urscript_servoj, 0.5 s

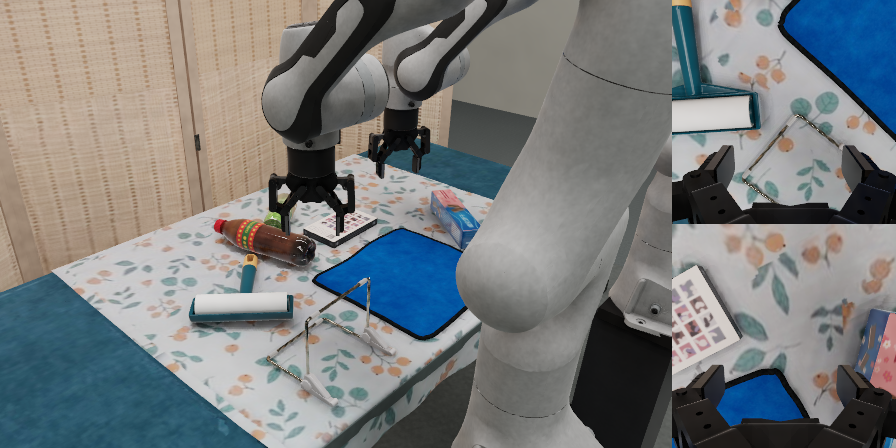R joints -2 16 8 -125 -4 140 -11, 556 -188 128, -1 0 -100, -42 -91 1, 78. L joints 4 -11 -11 -150 -3 139 -3, 421 200 183, 0 0 -100, -72 -69 0, 76. Camera -227 788 662, 63 -62 -47, -71 -71 0
servoj([-0.0341, 0.2857, 0.1439, -2.1758, -0.0688, 2.4476, -0.1940]) # right
rq_move(21) # right
servoj([0.0700, -0.1940, -0.1929, -2.6162, -0.0603, 2.4251, -0.0537]) # left
rq_move(28) # left

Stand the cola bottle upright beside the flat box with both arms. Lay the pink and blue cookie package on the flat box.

servoj([-0.1134, -0.0317, 0.0930, -2.5540, 0.0027, 2.5197, -0.2149]) # right
servoj([0.0578, 0.1975, -0.2523, -2.1861, 0.0640, 2.3742, -0.8549]) # left
rq_move(0) # left
